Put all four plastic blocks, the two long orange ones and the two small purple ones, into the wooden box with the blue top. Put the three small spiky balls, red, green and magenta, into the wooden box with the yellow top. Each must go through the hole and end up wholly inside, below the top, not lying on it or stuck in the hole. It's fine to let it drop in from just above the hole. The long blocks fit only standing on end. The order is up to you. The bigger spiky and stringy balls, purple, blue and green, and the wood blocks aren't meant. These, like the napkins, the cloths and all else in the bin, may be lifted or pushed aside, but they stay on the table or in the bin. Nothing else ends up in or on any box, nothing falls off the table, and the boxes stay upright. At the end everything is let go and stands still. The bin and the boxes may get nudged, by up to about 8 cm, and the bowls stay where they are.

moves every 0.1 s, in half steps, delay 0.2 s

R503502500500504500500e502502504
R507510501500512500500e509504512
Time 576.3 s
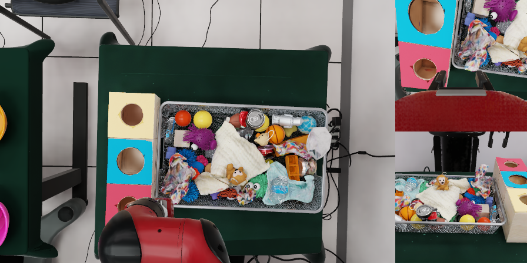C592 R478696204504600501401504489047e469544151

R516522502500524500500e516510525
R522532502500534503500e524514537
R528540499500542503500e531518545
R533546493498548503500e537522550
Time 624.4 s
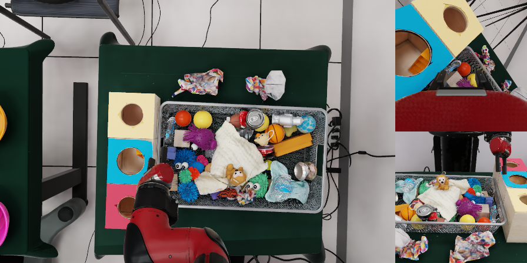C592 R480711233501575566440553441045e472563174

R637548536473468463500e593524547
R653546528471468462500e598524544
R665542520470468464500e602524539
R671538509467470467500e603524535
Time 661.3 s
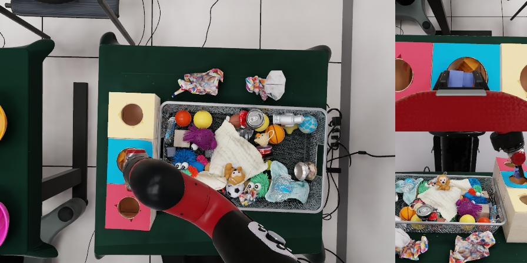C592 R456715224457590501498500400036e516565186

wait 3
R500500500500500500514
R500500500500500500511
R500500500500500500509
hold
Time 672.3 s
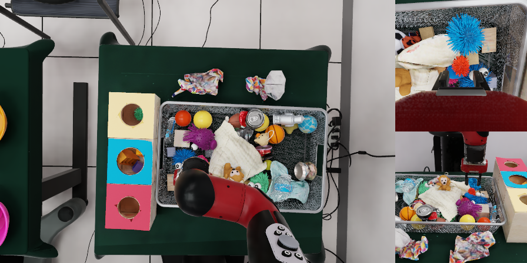C592 R502734215500600500599500489038e503571189

hold
R501524498e507520513
R501566498e513558535
R500580497e514570541
R498550493e509544525
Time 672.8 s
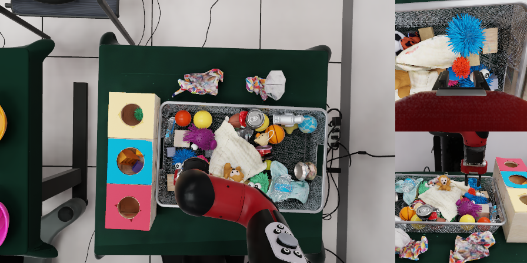C592 R502738215500600500599500489038e503573190

R498518496
hold
R501500506
R501500506
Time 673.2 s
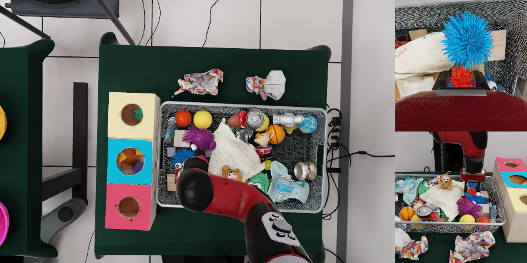C592 R502746213500600499599500489038e505581194

R499500504
hold
hold
hold
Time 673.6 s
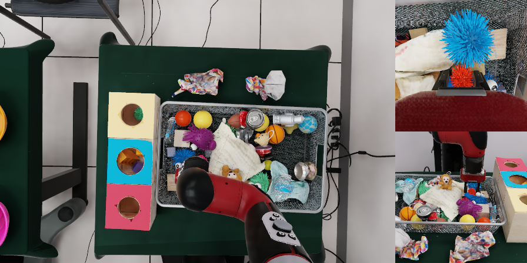C592 R502746214500600499599500489038e505581194

hold
hold
hold
hold
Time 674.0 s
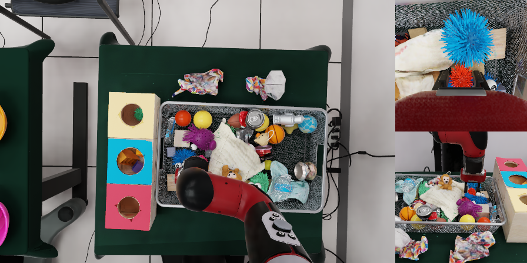C592 R502746214500600499599500489038e505581194

hold
hold
R500500500500500500462
R500500500500500500462
R500500500500500500476
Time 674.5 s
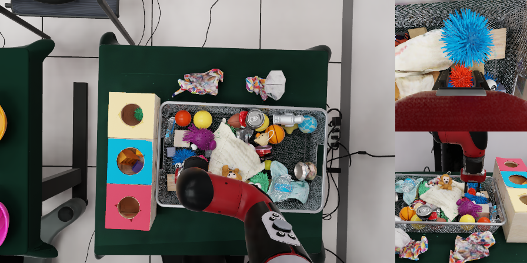C592 R502746214500600500599500489038e505581194

R500500500500500500487
R500500500500500500487
R500500500500500500487
R499456502
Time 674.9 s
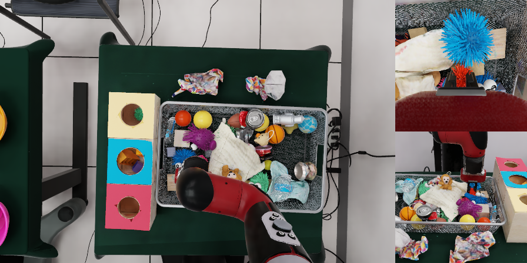C592 R502746214500600500599500489013e505580194

R498410503500502500490
R477400533503512500490
R453414557504522498490
R436426569503522500490
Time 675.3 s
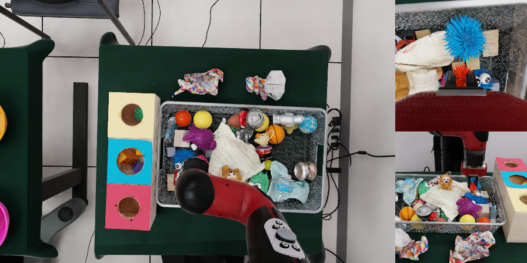C592 R501736215500600499599500486013e502574190

R432428571503520500490
R433430572502522497490
R435430571502522497490
R432430571504520498490
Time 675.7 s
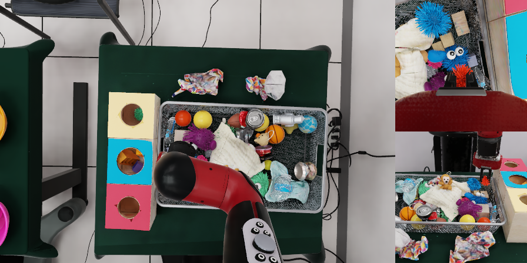C592 R490722227499600499595501468013e487566182

R433430569503522500490
R458456544501512498490
R484484518
R499502494
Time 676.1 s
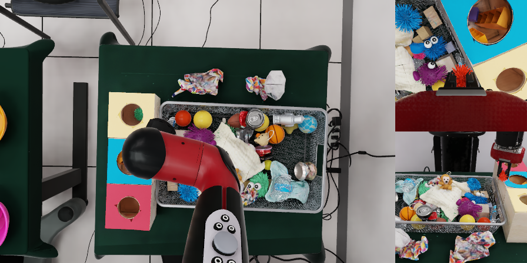C592 R479711238499600499588500452013e473565177

R504500495
R502500497
hold
hold
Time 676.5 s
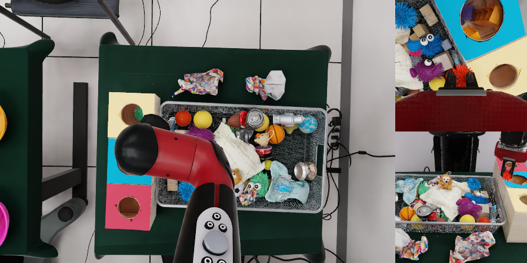C592 R476708241500600500588500452013e470566176

hold
R489504511e501508506
R462516542500498500490e498530522
R428528576e494558541
R410538592e490576548
R415538583e491576544
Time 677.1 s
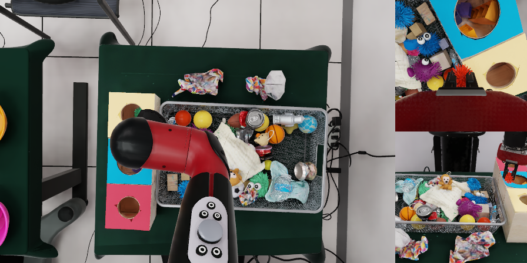C592 R473710245501600499587499451013e469569178

R440528557e494554531
R471514528e497526513
R491504508
hold
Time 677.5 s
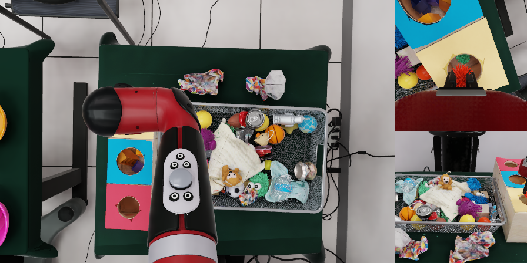C592 R460716258500600499588500453013e468580185

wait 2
R499500502502502501521
R499500502502502501521
R498500499500500500516
hold
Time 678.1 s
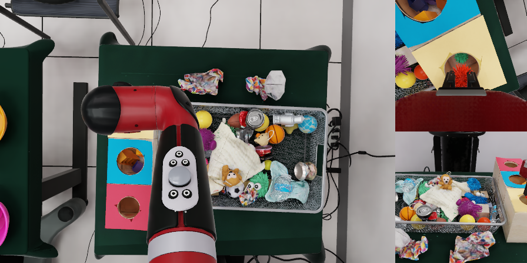C592 R459716259500600500588500452023e468581185

hold
hold
hold
R512470491501508498500
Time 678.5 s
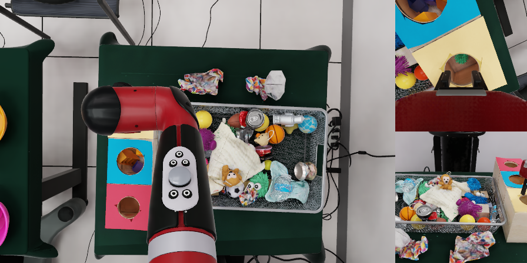C592 R459716259500600500588500452033e468581185

R524442483502516497500
R538426477505522497500
R544428473507526495500
R529456479504514495500
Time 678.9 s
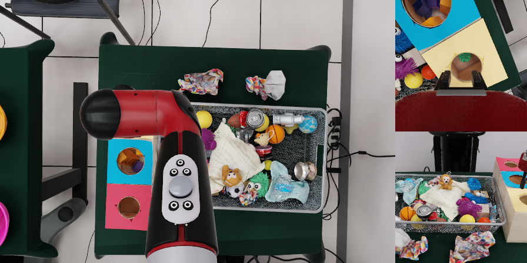C592 R462710257501600501584500446033e468576182

R511482493
hold
R501504496
R501504496
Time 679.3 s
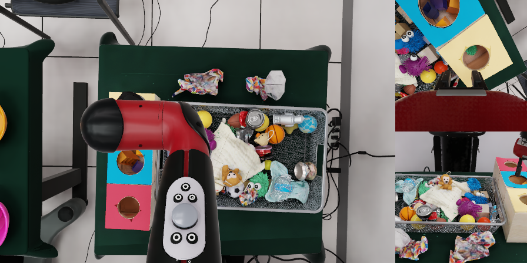C592 R466702254503600503579499438033e467568177

hold
hold
hold
R517512495500504500500e506502505
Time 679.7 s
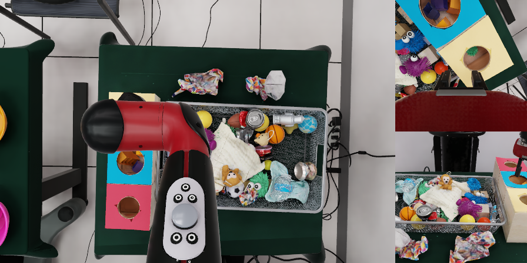C592 R466702254503600503579499439033e467569177

R555544482501514496500e525506517
R606584456502528491500e549512531
R640614424502536491500e571518543
R651622397501538493500e584520545
R641614382501538496500e591520543
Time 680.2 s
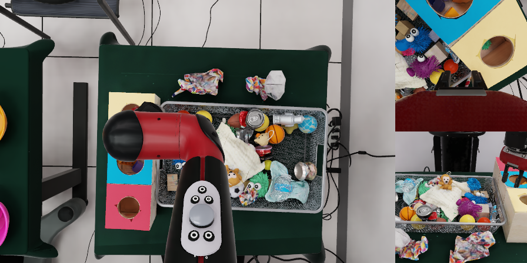C592 R479713250508600506570499429033e473570180

R615594379501534498500e587520538
R582570392500526500500e575516528
R547542427499516502500e549510518
R519518469499506502500e524506508
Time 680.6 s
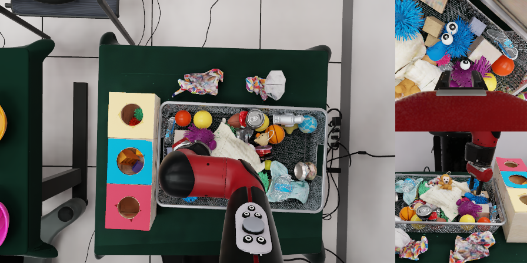C592 R502731232512599508553500415033e486573187

R503504492
hold
hold
hold
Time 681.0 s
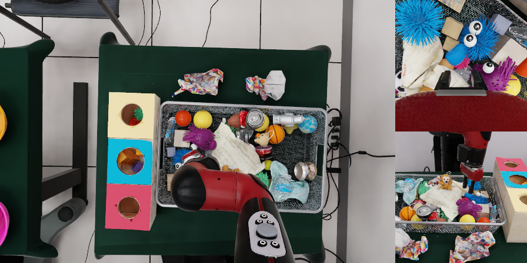C592 R508736223513599507547500412033e492574189

R502512501
R503524502
R503532502
R503530502
R503526502
R505524504
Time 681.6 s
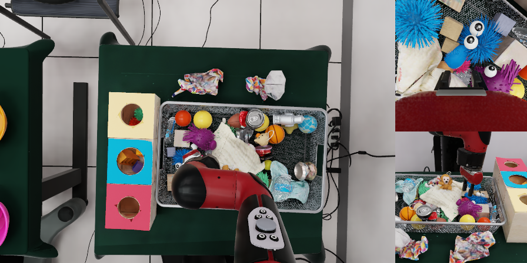C592 R508740223512599506547500412033e493578191

R503518502
R503516502
R503516502
R505516504
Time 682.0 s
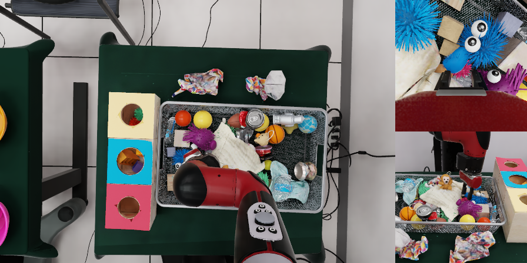C592 R508744223512599506547500412033e494581193

R503516502
R503514502
R503512502
R503510502
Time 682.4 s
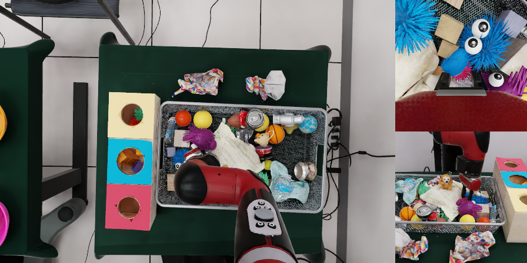C592 R509747223512599506547500412033e494583194

R503510502
R503510502
R503508502
R503506502
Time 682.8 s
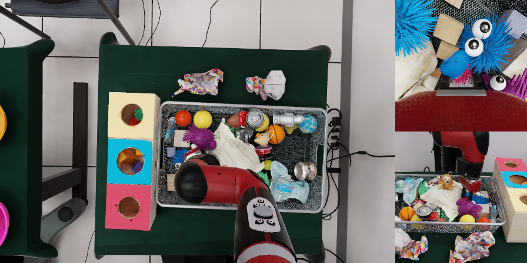C592 R509749223512599506547500412033e494585195

R503506502
R503506502
R504506501
R504506501
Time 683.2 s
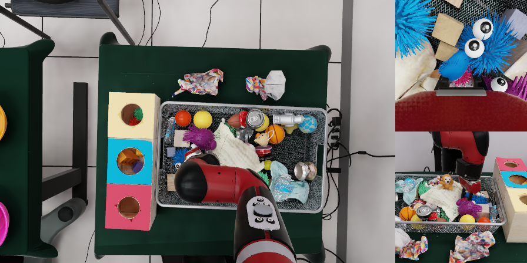C592 R509750223512599506547500412033e494586196

R503506502
R503506502
R503506502
R503506502
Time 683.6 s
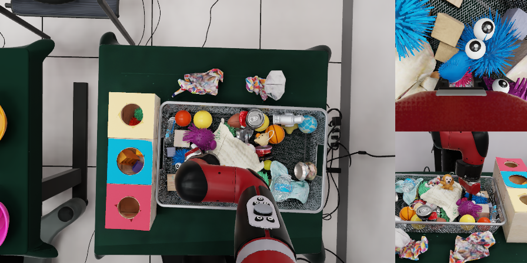C592 R509751223512599506547500412033e494587196

R505506504
R505506504
R503506502
R503504502
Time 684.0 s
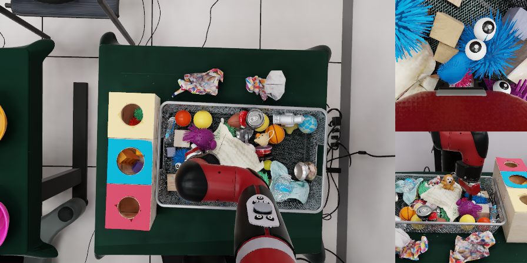C592 R509752223512599506547500412033e495588196

hold
hold
hold
hold
